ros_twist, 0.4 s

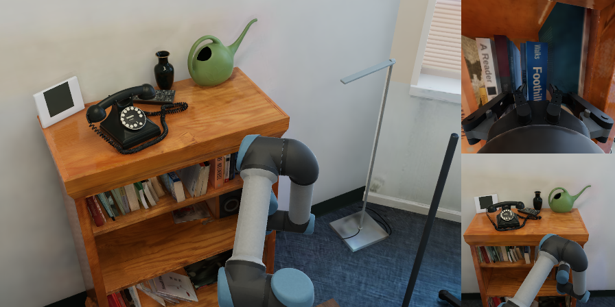R 710 -244 98, 97 -25 1, -25 -97 -5, 54. Camera -824 603 1450, 71 -36 -61, -45 -89 0

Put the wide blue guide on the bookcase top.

twist: {linear: {x: 0.037, y: -0.002, z: -0.001}, angular: {x: 0.00, y: 0.00, z: 0.00}}
gripper: {position: 0.054}
